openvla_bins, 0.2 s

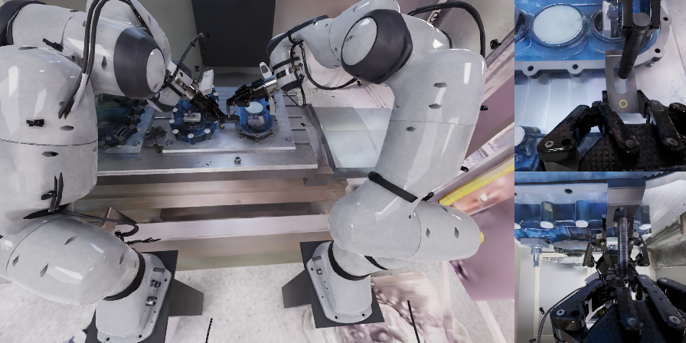R -118 -302 869, -92 28 27, 7 81 -58, 14. L -165 -250 938, 61 42 67, 7 81 -58, 41. Camera 683, 5 -58 -81

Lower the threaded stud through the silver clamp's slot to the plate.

128 130 133 128 128 128 0 128 128 128 128 128 128 3
